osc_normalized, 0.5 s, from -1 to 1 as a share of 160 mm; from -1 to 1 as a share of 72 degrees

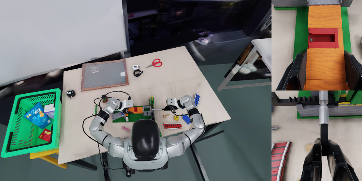R 297 -156 74, -2 70 -72, 100 0 -3, 10. L 294 76 72, 1 -70 -71, -100 -1 0, 44. Camera -153 31 1095, 51 2 -86, -1 -100 -2

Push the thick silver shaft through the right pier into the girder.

[0.000, 0.096, 0.000, 0.000, -0.003, -0.002, 1.00, 0.000, 0.000, 0.000, 0.000, 0.000, 0.000, 1.00]
